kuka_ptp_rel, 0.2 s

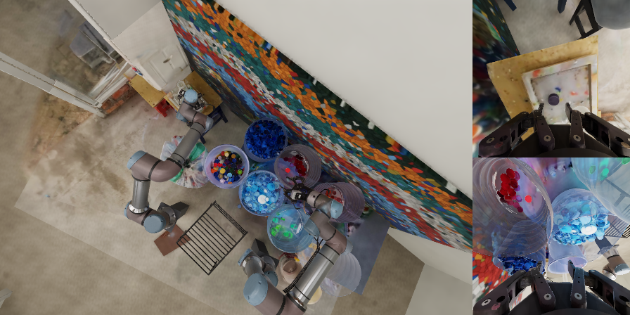R joints 75 -85 92 -89 -45 -99, 564 -205 356, 9 71 -70, -99 15 3, 59. L joints 89 -40 61 -121 -75 -56, 836 575 70, 17 26 -95, -83 55 0, 51. Camera 476 56 1569, 8 4 -100, 43 -90 0

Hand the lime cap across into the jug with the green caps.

R: GRIP(58.3)
L: PTP_REL {A1 0.00, A2 -0.31, A3 -0.38, A4 0.69, A5 0.00, A6 0.00}
L: GRIP(50.8)
